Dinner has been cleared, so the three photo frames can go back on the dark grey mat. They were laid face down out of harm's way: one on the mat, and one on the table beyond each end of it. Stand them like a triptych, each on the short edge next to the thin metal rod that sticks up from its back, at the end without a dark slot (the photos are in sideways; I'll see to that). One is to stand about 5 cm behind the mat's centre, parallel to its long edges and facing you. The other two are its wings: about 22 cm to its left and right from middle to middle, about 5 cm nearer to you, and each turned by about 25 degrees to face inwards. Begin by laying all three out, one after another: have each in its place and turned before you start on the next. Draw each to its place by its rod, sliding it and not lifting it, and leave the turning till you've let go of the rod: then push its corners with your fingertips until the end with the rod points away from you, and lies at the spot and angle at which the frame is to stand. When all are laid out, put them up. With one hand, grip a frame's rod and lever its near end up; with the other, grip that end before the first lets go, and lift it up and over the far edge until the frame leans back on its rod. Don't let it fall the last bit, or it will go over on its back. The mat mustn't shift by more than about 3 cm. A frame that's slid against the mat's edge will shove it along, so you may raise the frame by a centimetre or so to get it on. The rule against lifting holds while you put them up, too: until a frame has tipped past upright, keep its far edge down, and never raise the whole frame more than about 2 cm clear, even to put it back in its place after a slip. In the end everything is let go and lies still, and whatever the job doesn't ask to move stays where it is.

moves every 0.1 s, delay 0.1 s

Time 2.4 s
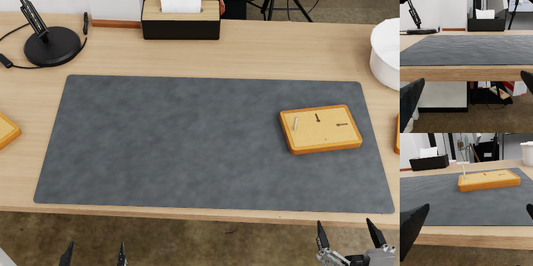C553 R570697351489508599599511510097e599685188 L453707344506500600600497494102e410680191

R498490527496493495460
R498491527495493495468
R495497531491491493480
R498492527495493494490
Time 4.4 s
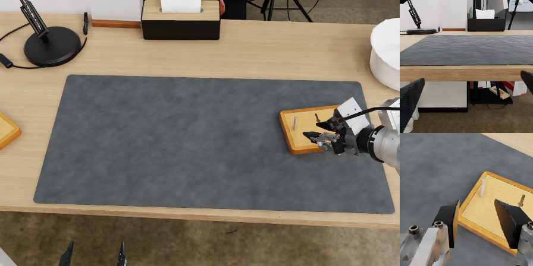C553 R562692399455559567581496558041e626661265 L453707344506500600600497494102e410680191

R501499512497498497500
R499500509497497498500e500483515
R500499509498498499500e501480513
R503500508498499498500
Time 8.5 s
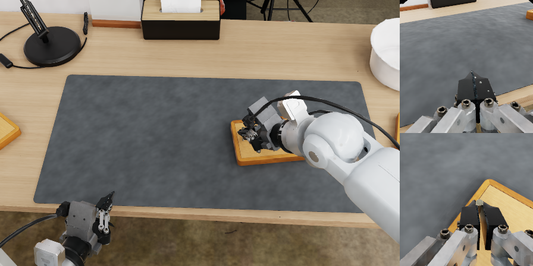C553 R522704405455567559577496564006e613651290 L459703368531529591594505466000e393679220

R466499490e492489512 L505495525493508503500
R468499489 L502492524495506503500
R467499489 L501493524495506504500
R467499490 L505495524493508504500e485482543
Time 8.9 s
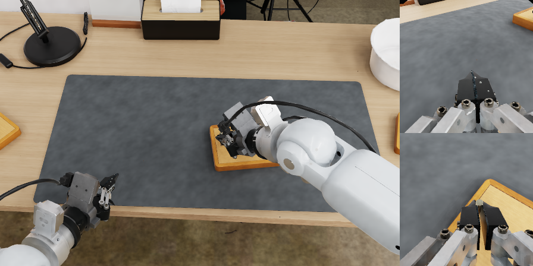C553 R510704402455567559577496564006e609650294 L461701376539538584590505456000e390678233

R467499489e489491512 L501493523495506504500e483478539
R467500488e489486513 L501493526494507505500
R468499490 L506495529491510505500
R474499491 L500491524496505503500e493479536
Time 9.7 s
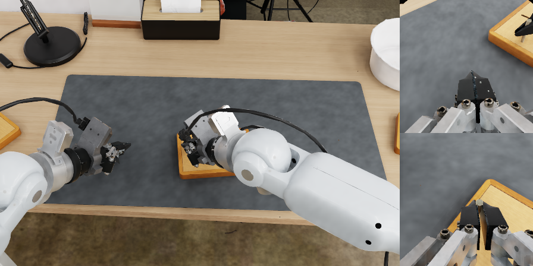C553 R491704397454566559577497564008e601646301 L467697394551558564577503436000e386662266

R503485498500500499520 L503497523495505505500e500458538
R502470496500500500506e507474503 L502501511
R502458498e509467503 L510508499
R502472498 L509504499
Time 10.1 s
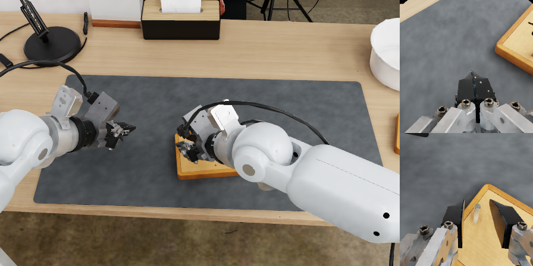C553 R491697396454567559577497564030e603639302 L469696402551564557573503431000e387649280

R515485496 L511503499e499488506
R528491495e523480488 L512505499e499485507
R534488497500501501500e526475486 L511505499
R532495496500501501470 L512504499
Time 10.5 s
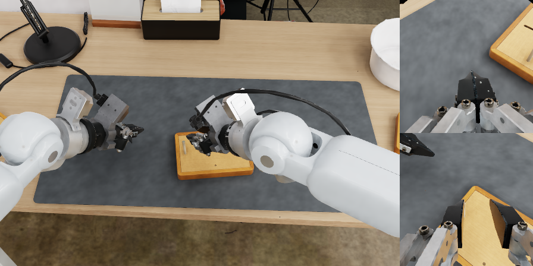C553 R499690395454566559577497564030e609631299 L473697402552564557573503431000e387646282

R533504495500501501470 L514503499
R535509496500501500481 L515504498e502490508
R523507496e514491488 L510505498e499485507
R523509496500501501500e513491488 L508503499
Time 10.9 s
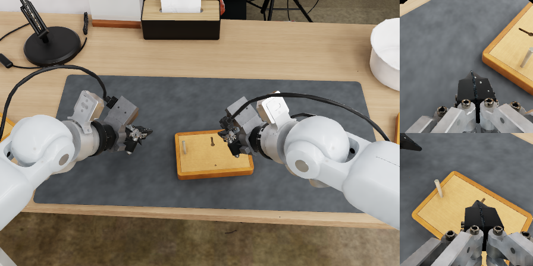C553 R512690394454565560578497562000e618628292 L478699402552564557573502431000e388645284

R528510496 L508503500
R535514497 L512503500
R522510496 L511503499e502490507
R517510496500501501500 L508504498e500486507
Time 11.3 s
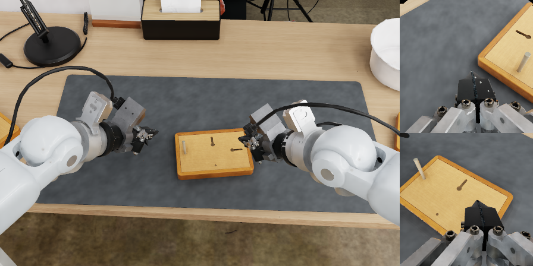C553 R523694393454565561579497562000e623626287 L481699402552564557572503431000e389644286

R515510496 L505503500
R516512496 L505502500
R512509497 L506501499
R510507498 L505501499e500489505
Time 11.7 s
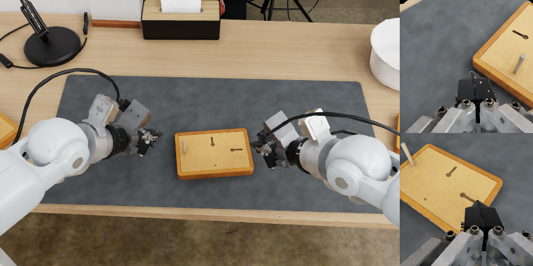C553 R529697392454564562579498561000e626626283 L483701402551564557573503431000e389640288

R509506499 L505501499e500486505
R508505500 L502501500
R507505500500501501500 L502501500
R507505499 L503501500
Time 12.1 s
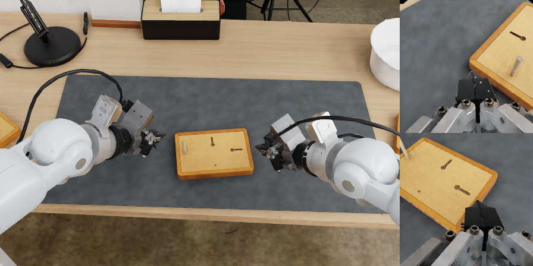C553 R532699391454564562579498561000e628627281 L485701401552564557572503431000e390637289

R508506498e502496498 L504500500e501490504
R505504498e501495499 L503500500e501488505
R502502499
hold
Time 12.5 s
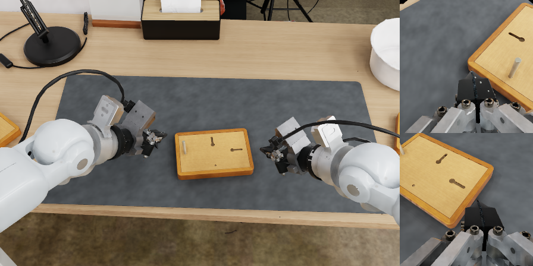C553 R535700391454564562580498561000e628626280 L485701401552564557572503431000e390635290

hold
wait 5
R500511496 L502512501
R500522491 L503524502
R499528491 L503529500
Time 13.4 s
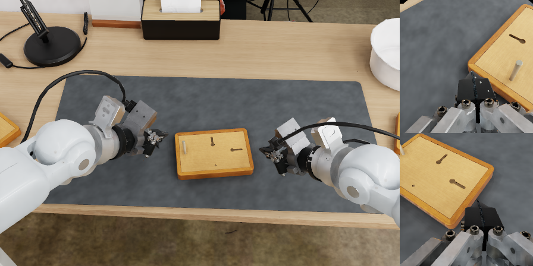C553 R535701391454563563580498561000e628626280 L486701402552563557572503431000e390635291

R496524494 L503525499
R492512498 L506513501
R492506499 L509506500e506497507
R491501492 L509501509500504500500e510492513
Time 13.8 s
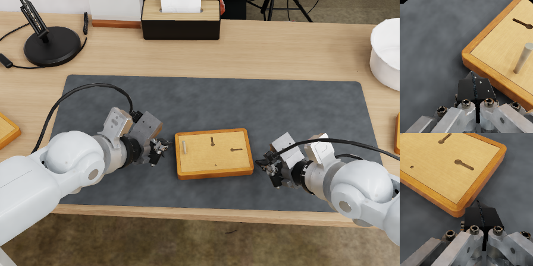C553 R533709389454563562580498561000e628629281 L489710402552564557572503431000e394638293

R491501484499498500500 L508500517500509500500
R485500476499496500500 L510500524500512500500
R482500475500495500500e504507494 L514500526500513500500
R477499476500495500500e501508497 L518500526500513500500
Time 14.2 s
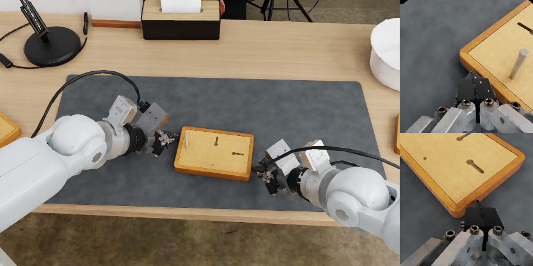C553 R529710383453564561578498562000e628629280 L493711408559564549562502422000e400635300

R475499479500496501500 L520500523500513501500
R475498484500496501500 L518500519500511501500
R476498488500497501500 L517500515500510500500
R493492487 L501497516500505500500
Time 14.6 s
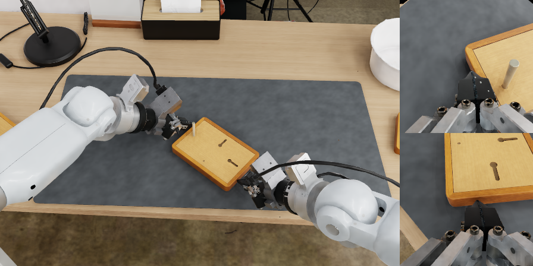C553 R521710376450564558575499566000e628631280 L502710416567564538547503412000e414634309

R508487482 L486492519
R516478501501496500500 L478480503500495501500
R512470520501492500500 L480471484500491501500
R515477538501493499500 L489478466500490499500
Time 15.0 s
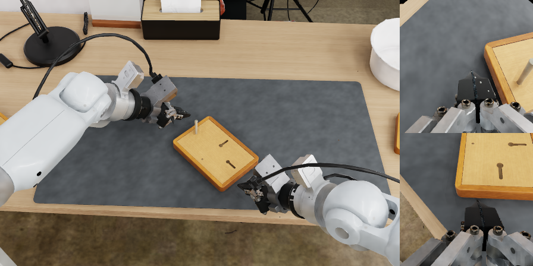C553 R522705373446564554571500571000e630629277 L497706420565565539549503413000e415633310

R515490542501493499500 L497490461500491499500
R514499538501493499500e488503515 L499500458499492499500
R513500529501496499500e492504510 L499500469500495499500
R510500524500498500500 L499500475500496500500
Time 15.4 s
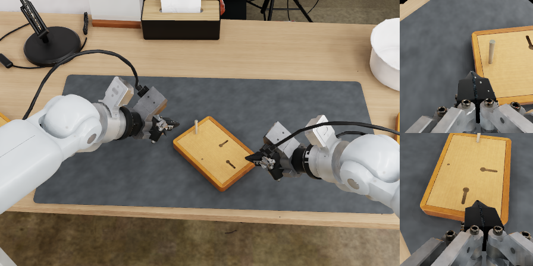C553 R527700386441564549562498578000e627627282 L492701408559564549562503421000e398631299

R507500521500496500500 L497500479499494500500
R508499521500497500500 L497500479499495500500
R508500518500498500500 L498500482500497500500
R506501513501498499500 L498500486500497499500
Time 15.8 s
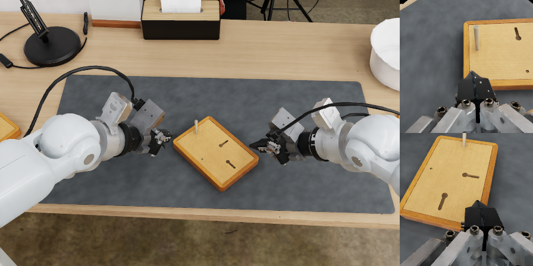C553 R529700393437564545558499581000e624627286 L490701401555564553568503426000e392632293

R505501511501498499500 L497500489e493493494
R504500509 L498500490500498500500e495491496
R504500509500499500500 L496500492500497501500
R503500508 L498500491
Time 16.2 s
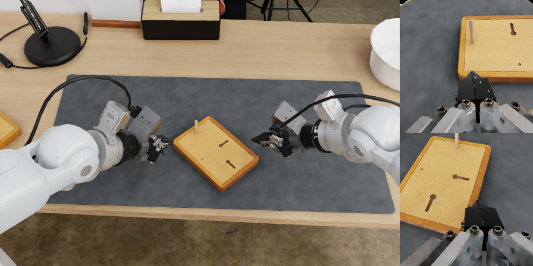C553 R531700397436564544556499583000e621627289 L489701397553564556571503429000e389630291

R503501508500498499500 L498501491500498500500
R502501506 L498501493
R503500504 L500501495e499494500
Le500494501
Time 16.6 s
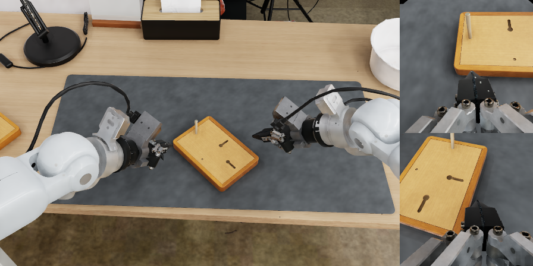C553 R531700399436564542554498584000e620627291 L489701394552564557572503431000e388630289

hold
hold
hold
R503512498 L501512501
R505524496 L502524503
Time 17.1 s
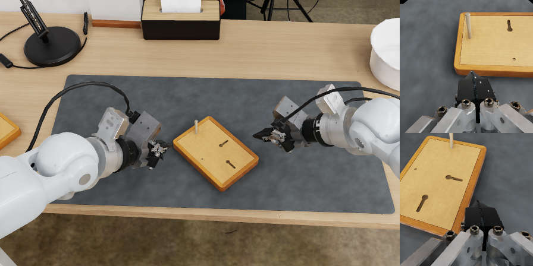C553 R532700399436564543554498584000e620627291 L489701394552563557572503431000e388629290

R504530495 L503528503
R501526496 L503524503
R495513495 L506512505
R492505493 L508506506
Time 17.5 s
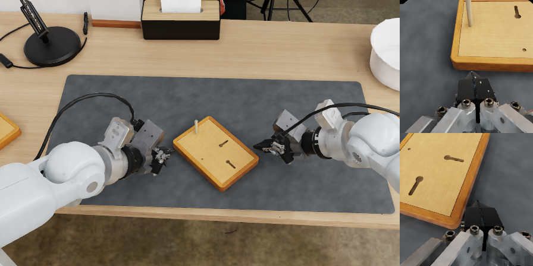C553 R532709398436564543554498584000e620630290 L490710396552564557572503431000e391632292

R492501488500504501500 L505501511500501500500
R495500484500509501500 L502501514500502500500
R493501477499511500500 L500500520500503500500
R488499474499510501500 L502499521
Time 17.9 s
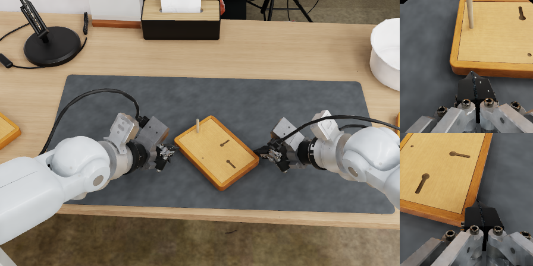C553 R532710395441564549562497578000e623631287 L492711400553564555571502429000e394633295

R487499480499505501500e508510489 L501499515500501500500
R488500483499505501500e505511492 L503499511500502500500
R490499488500507501500 L505500511500502501500
R489500485500506501500 L505500512500502501500
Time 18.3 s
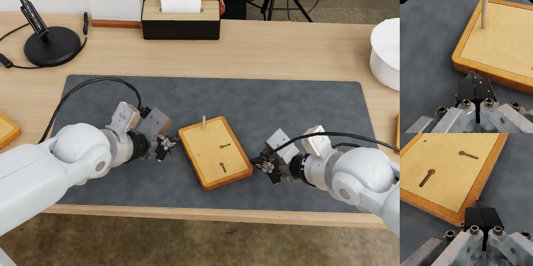C553 R529710389447564556571498570000e626634282 L493711405555564554569502427000e397632298

R491500487500504501500 L505499508
R492500490500503500500 L503500507501501500500
R493500492499504500500 L505500506
R492499492499504501500 L505500505500502500500
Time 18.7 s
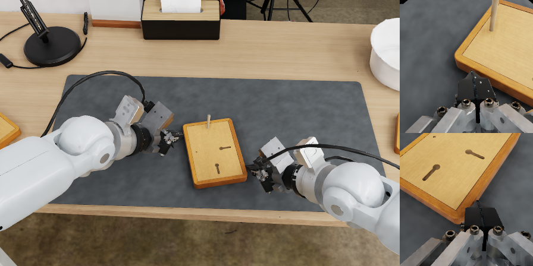C553 R527710385451564559576498565000e627635281 L495710408555564553568503426000e400632301

R491499491500503501500 L506500505e507495507
R491500492500503500500 L504500505
R493500494 L503500503
R495499496 L502500501
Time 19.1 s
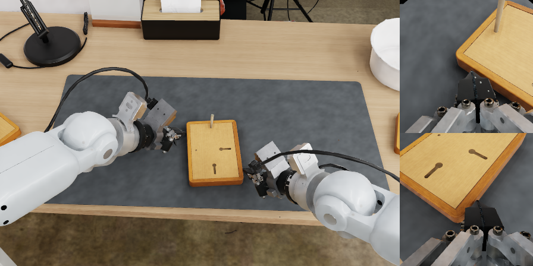C553 R525710383454564562579498561000e627636280 L496711410556564552567503425000e402631302

R498500498 L502499500
R498500499 L502499500
R498500499 L502499500
R498500499 L502499500
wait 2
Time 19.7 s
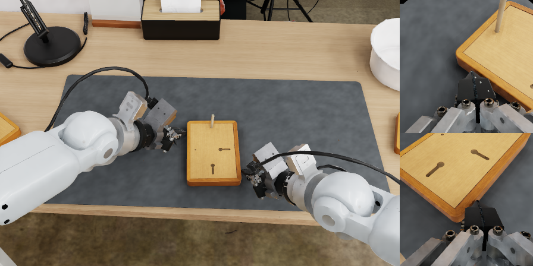C553 R524710383454564562579498561000e627637280 L496711410556564552566503425000e402631303

hold
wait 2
R509498500 L490495500
R518495500 L479490500
R520477501 L468475500
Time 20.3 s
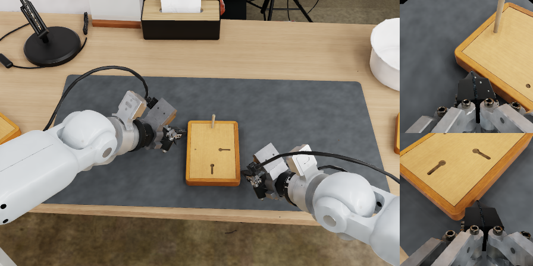C553 R526710382454564561579499561000e627636279 L495709410557564552566502425000e401630302

R514460500 L465463498
R507454499 L465468498501499501540
R506461498 L464481497501498501540
R506468495 L463492494500498501532
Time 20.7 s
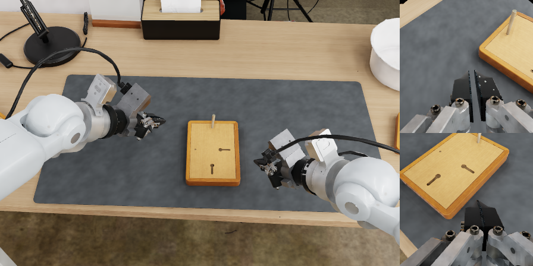C553 R531697381454564561579499561000e631631275 L482698409556564553567503425018e394625296

R504478498 L474496496500498501513
R502490500 L473496497
R502498501 L469497495
R503500501e500490501 L458497496500497501500
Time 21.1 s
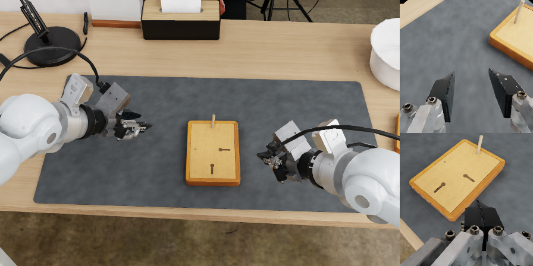C553 R531690380454564561579498561000e633628273 L473696408556564553567503426040e389623292

R503500501e500488501 L470498498500497501500
R503500502 L473498497
R502500502 L469498495500499501500
R502500501 L457497496501497502500
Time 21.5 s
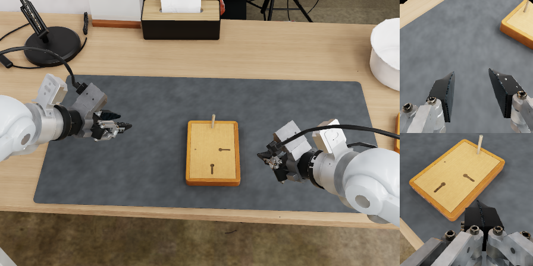C553 R531690380454564561579499561000e633626273 L462695406555564554568503427040e385622287

R502500501 L470498498
L472498497
Re500490501 L467497496500499501500
Re500489501 L455497497500496502500
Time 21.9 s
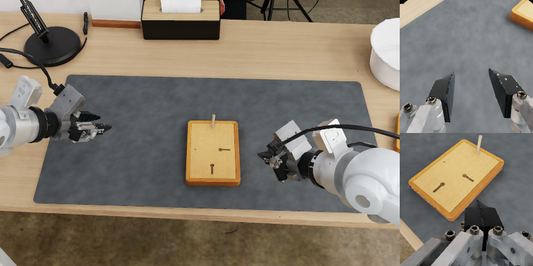C553 R532690380454564562579498561000e633625274 L449694405553565555569504428040e381620281

L470498498500497501500
L472498497
L466498496500498501500
L455497496500496502500
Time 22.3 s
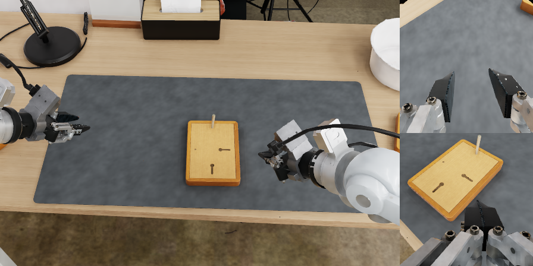C553 R532690380454564562579498561000e633623274 L439693404552565555570504429040e379620277

L470498497
Re499491501 L471497498
Re499491501 L466498496501499501500
L455497496501497501500
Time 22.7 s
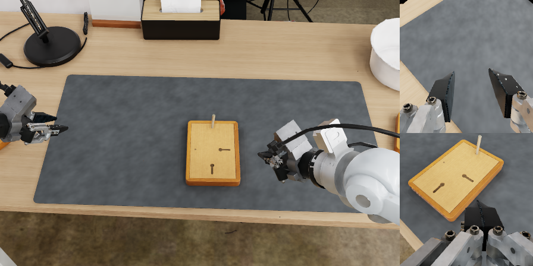C553 R532690380454564562579498561000e633622274 L426691402550566557572505431040e376619273

L469499496500497501500
L470498497
L466498496500498501500
L456497496500496502500
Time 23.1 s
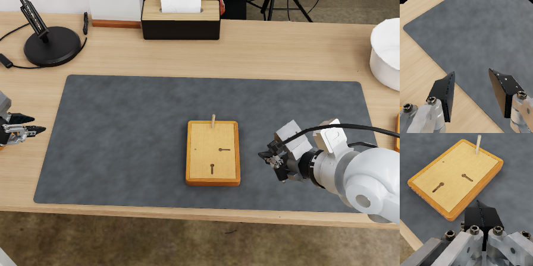C553 R532690380454564562579498561000e632621274 L414690401549566558573506432040e375618270

L469498497500497501500
Re499493501 L471499497e498505494
Re499492501 L465500495500498501500e498506495
L458500495500497501500
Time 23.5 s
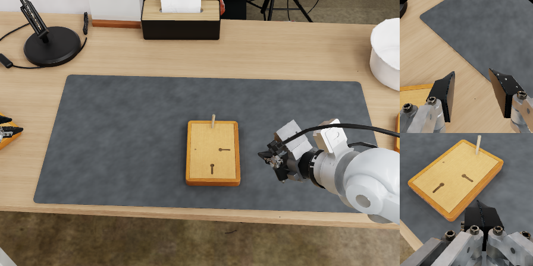C553 R532690380454564562579498561000e632620275 L402689400547566559574506433040e374619268

L469500496
L474502497500498501500
L478504497
L478506497500498501500
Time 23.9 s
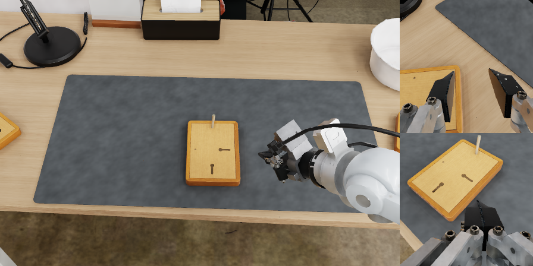C553 R532690380454564562579498561000e632619275 L391689399546566560575507434040e374620268

L481506497
L486505497
L488504498
L489504498
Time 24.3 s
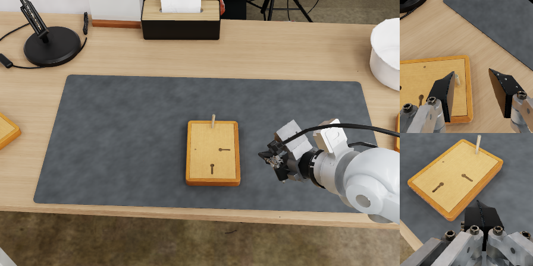C553 R532690380454564562579498561000e632619275 L386690398545566560576508435040e374620268

Re499494501 L489504497499499501500
Re499493501 L489504497
L490503498
L492503499
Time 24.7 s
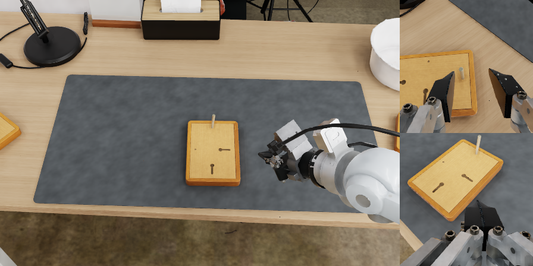C553 R532690380454564562579498561000e632617275 L383690398544566560576508436040e374620268

L495503499
L497503498
L498502498
L498502499
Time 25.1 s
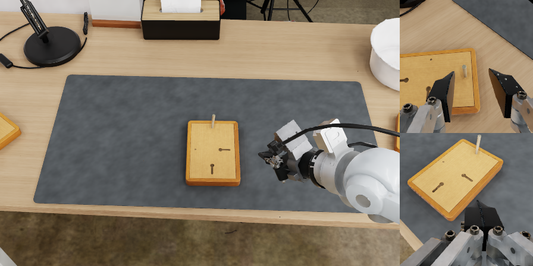C553 R532690380454564562579498561000e632617275 L382691398544566560576508436040e374620269

L498502499
L498501499
L498501499
hold
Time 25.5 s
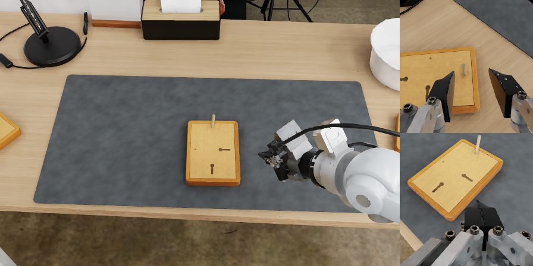C553 R532690380454564562579498561000e632617275 L381691398544567560576508436040e374620269

hold
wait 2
L501510509
L503520517
L507525520
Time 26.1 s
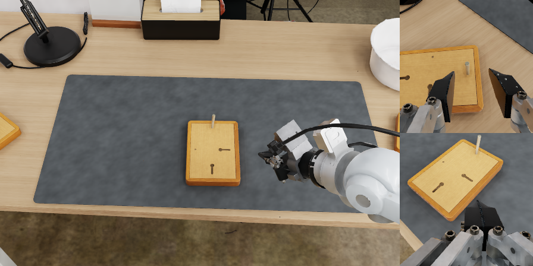C553 R532690380454564562579498561000e632617275 L381694400544567561577508436040e375621271

L506525517
L505522514500499500490
L507520513500499500490
L505512508500500500493
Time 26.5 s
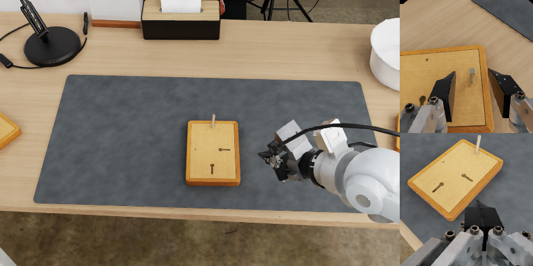C553 R532690380454564562579498561000e632617275 L384703406543567560577508436035e380625279

L503505505
L500500502501499500470
L502499502501500499470
L503498501500500499480
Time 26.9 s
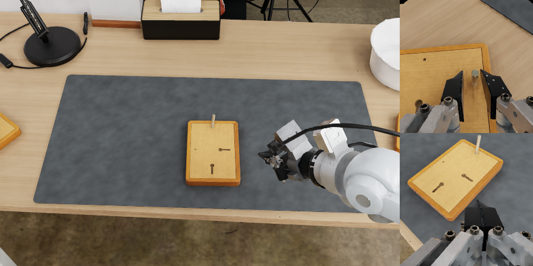C553 R532690380454564562579498561000e632617275 L385706407543567561577508437013e381627281

L501498502
L502498502
L502498501
L511498498
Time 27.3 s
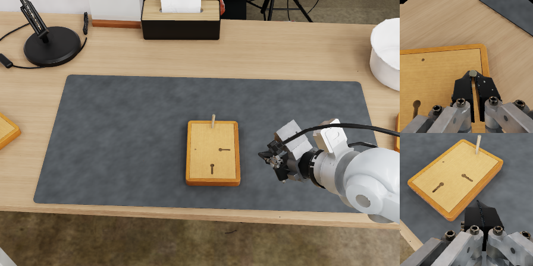C553 R532690380454564562579498561000e632617275 L385706407543567561577508437006e381627281

L518498496
L518498496
L516497497
L513496497
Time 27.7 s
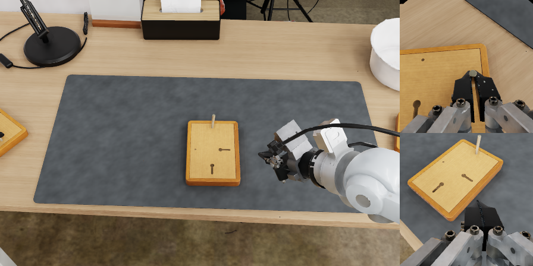C553 R532690380454564562579498561000e632617275 L390706406543567561577508437006e379626278

L512495498501501500496
L510496499
L510493499502500501496
L510490498
